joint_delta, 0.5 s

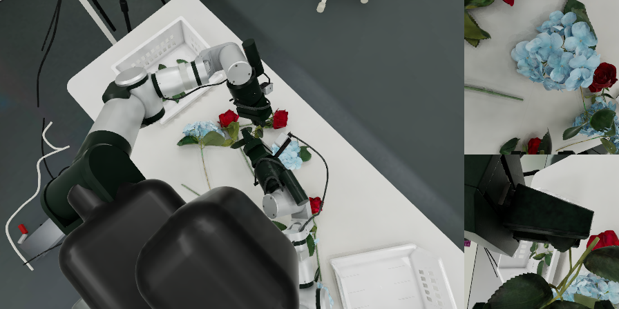R joints -37 -24 42 -100 -56 30 -54, 337 125 250, 32 87 -36, 24 -45 -86, 65. L joints -52 48 -26 -80 85 80 49, 400 148 233, -4 -55 -83, 30 -80 52, 17. Camera 153 20 1056, 13 13 -98, 72 -69 0

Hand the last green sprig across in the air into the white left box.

R500500501500500500499465 L500500500499497500498483
